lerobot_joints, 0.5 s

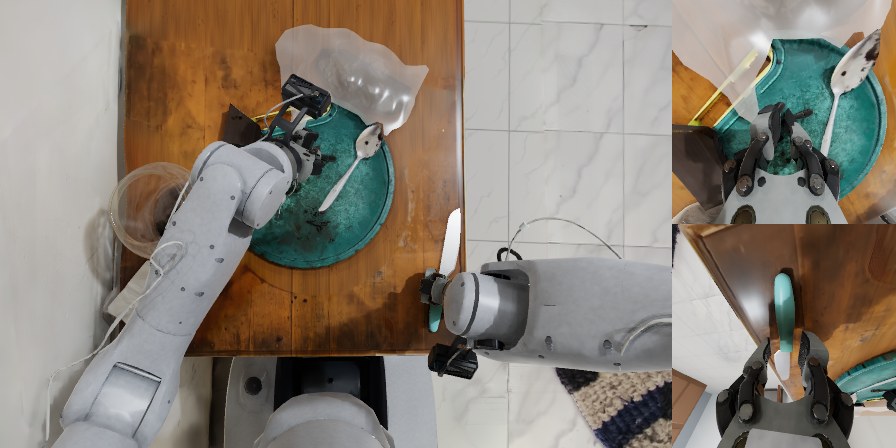R joints 28 -60 -64 -126 -86 -36 17, 237 -187 14, 0 0 -100, 20 98 0, 39. L joints 60 -85 -60 -85 68 1 -70, 479 36 20, 38 -32 -87, -49 -87 11, 0. Camera 310 -1 753, 5 0 -100, 0 -100 0
{"right_j1.pos": 27.8, "right_j2.pos": -60.4, "right_j3.pos": -63.9, "right_j4.pos": -125.9, "right_j5.pos": -86.4, "right_j6.pos": -36.4, "right_j7.pos": 16.5, "right_grip.pos": 32, "left_j1.pos": 60.4, "left_j2.pos": -85.0, "left_j3.pos": -59.7, "left_j4.pos": -85.0, "left_j5.pos": 68.0, "left_j6.pos": 0.5, "left_j7.pos": -69.8, "left_grip.pos": 0}

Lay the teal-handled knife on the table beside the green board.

{"right_j1.pos": 27.8, "right_j2.pos": -60.4, "right_j3.pos": -63.9, "right_j4.pos": -125.8, "right_j5.pos": -86.1, "right_j6.pos": -36.4, "right_j7.pos": 16.8, "right_grip.pos": 0, "left_j1.pos": 60.4, "left_j2.pos": -85.0, "left_j3.pos": -59.6, "left_j4.pos": -85.0, "left_j5.pos": 68.0, "left_j6.pos": 0.6, "left_j7.pos": -69.7, "left_grip.pos": 0}
